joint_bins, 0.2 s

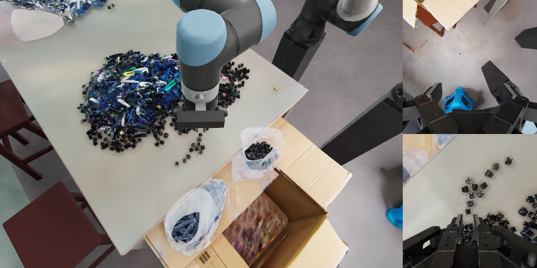R joints -181 -51 62 -101 -90 -50, 754 -127 46, 0 0 -100, 76 -65 0, 17. L joints -205 -114 98 -72 -90 18, 326 247 284, -2 0 -100, -68 -73 1, 85. Camera 938 85 552, -30 -34 -89, -75 66 0

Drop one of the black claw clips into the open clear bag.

128 129 132 123 128 128 50 128 128 128 128 128 128 255
